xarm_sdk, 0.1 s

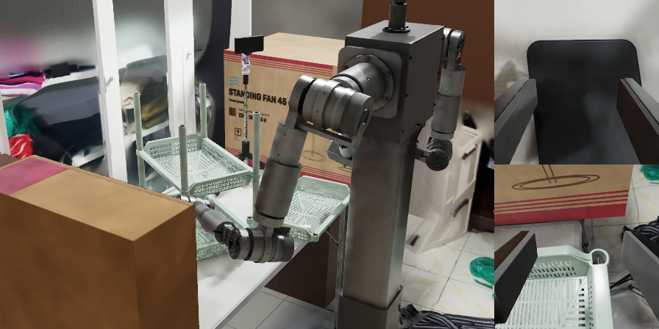R 295 -479 166, 18 -73 -66, -98 -6 -20, 45. L 551 406 56, 39 7 -92, 16 -99 -1, 41. Camera -547 1565 1097, 50 -77 -39, -84 -54 0
right.set_servo_cartesian([294.6, -479.2, 166.4, -163.4, -46.2, -98.8])
right.set_gripper_position(481)
left.set_servo_cartesian([550.5, 406.0, 56.1, -179.3, -23.5, 8.9])
left.set_gripper_position(437)

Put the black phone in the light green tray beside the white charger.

right.set_servo_cartesian([294.7, -479.0, 166.5, -163.4, -46.2, -98.8])
left.set_servo_cartesian([591.3, 411.8, 48.2, -179.6, -25.4, 9.5])
left.set_gripper_position(426)
